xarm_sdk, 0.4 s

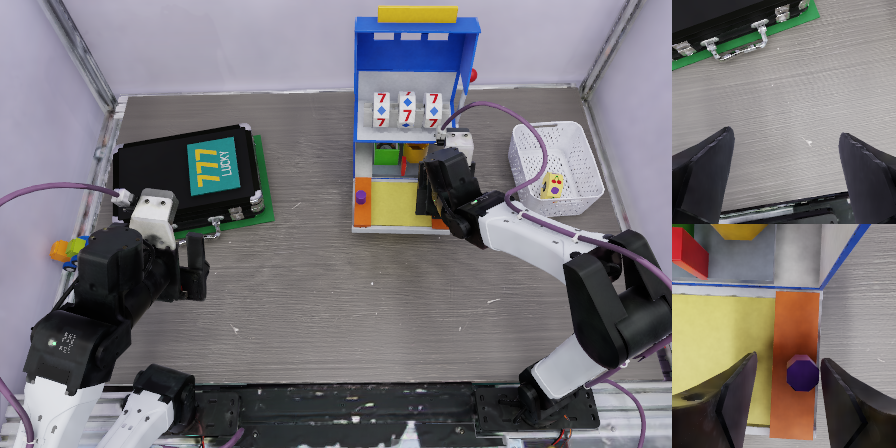R 379 -168 101, 76 -2 -64, -3 -100 -1, 47. L 182 266 251, 81 -13 -57, -16 -99 0, 77. Camera -168 15 970, 49 1 -87, -1 -100 -2
right.set_servo_cartesian([378.5, -168.3, 101.2, -179.1, -49.9, -2.5])
right.set_gripper_position(448)
left.set_servo_cartesian([181.8, 265.9, 251.4, -179.9, -55.4, -9.0])
left.set_gripper_position(743)

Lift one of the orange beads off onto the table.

right.set_servo_cartesian([375.6, -171.3, 96.9, -180.1, -49.3, -2.8])
right.set_gripper_position(452)
left.set_servo_cartesian([181.8, 266.0, 251.3, -180.0, -55.4, -9.0])
left.set_gripper_position(752)
